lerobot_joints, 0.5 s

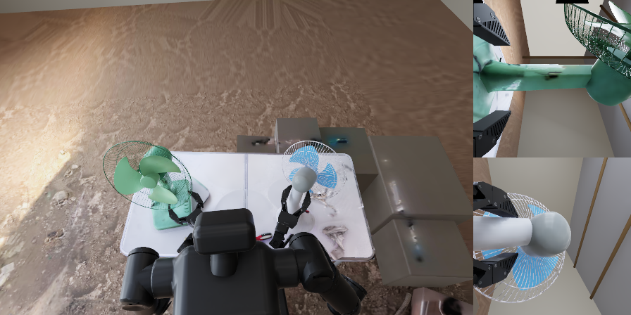R joints 23 -32 25 -106 6 -31 -72, 368 -334 241, 82 -49 31, -50 -86 -3, 66. L joints 3 14 -36 -80 -1 -24 76, 440 229 124, 78 61 9, 62 -79 0, 108. Camera -150 -30 1304, 55 -3 -83, -9 -100 -2
{"right_j1.pos": 23.3, "right_j2.pos": -31.7, "right_j3.pos": 24.9, "right_j4.pos": -105.5, "right_j5.pos": 6.1, "right_j6.pos": -31.4, "right_j7.pos": -72.0, "right_grip.pos": 61, "left_j1.pos": 2.9, "left_j2.pos": 13.5, "left_j3.pos": -36.3, "left_j4.pos": -80.4, "left_j5.pos": -1.3, "left_j6.pos": -24.4, "left_j7.pos": 76.4, "left_grip.pos": 100}

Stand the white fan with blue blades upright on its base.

{"right_j1.pos": 23.9, "right_j2.pos": -28.9, "right_j3.pos": 24.6, "right_j4.pos": -102.1, "right_j5.pos": 9.3, "right_j6.pos": -33.8, "right_j7.pos": -72.5, "right_grip.pos": 21, "left_j1.pos": 2.9, "left_j2.pos": 13.5, "left_j3.pos": -36.3, "left_j4.pos": -80.4, "left_j5.pos": -1.3, "left_j6.pos": -24.4, "left_j7.pos": 76.4, "left_grip.pos": 100}
